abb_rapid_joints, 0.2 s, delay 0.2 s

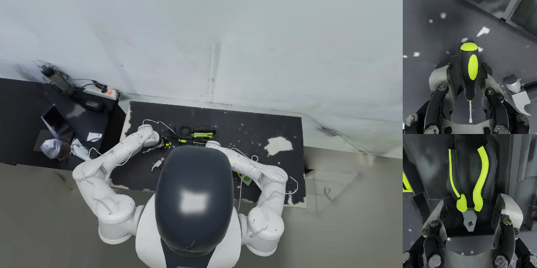R joints -34 -63 8 -94 -42 -12 69, 328 -9 41, 3 24 -97, 99 -14 0, 69. L joints 41 -43 -22 -88 41 -27 -55, 403 224 39, 11 -22 -97, -91 -41 -1, 24. Camera 67 -24 1252, 33 2 -94, 8 -100 1
T_ROB_R: MoveAbsJ [-34.3,-63.4,7.6,-94.3,-41.5,-12.4,69.1], vmax, fine, tool0;
T_ROB_R: g_MoveTo 68.6;
T_ROB_L: MoveAbsJ [40.6,-42.8,-21.8,-87.8,40.7,-26.5,-55.0], vmax, fine, tool0;
T_ROB_L: g_MoveTo 23.6;

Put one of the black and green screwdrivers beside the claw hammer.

T_ROB_R: MoveAbsJ [-34.9,-64.0,7.0,-92.6,-42.4,-12.9,67.7], vmax, fine, tool0;
T_ROB_R: g_MoveTo 69.3;
T_ROB_L: MoveAbsJ [41.1,-43.4,-21.3,-86.6,41.6,-26.9,-54.1], vmax, fine, tool0;
T_ROB_L: g_MoveTo 8.1;
